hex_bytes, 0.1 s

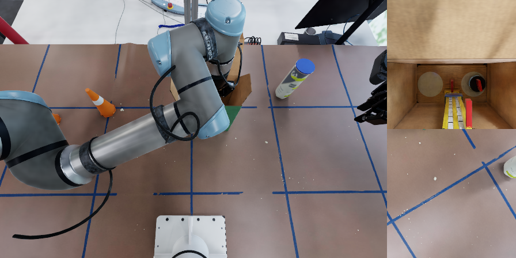R 496 476 229, 0 100 0, 50 0 87, 41. L 61 550 319, 0 100 0, 100 0 -1, 33. Camera 796, 1 94 35, 100 -1 0

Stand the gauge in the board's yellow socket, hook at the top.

8008008008008008008B17FB7FB809800800800FFF
